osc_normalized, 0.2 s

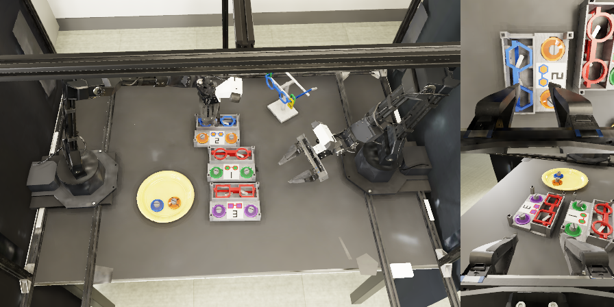R -47 -164 103, -30 90 -32, 95 32 0, 62. L 171 41 80, -1 -26 -96, -100 5 0, 40. Camera -628 38 1175, 52 -3 -86, -5 -100 0

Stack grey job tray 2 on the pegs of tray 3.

[0.000, 0.000, 0.000, 0.000, 0.000, 0.000, -0.99, 0.001, -0.003, 0.003, 0.000, 0.000, 0.000, -0.27]
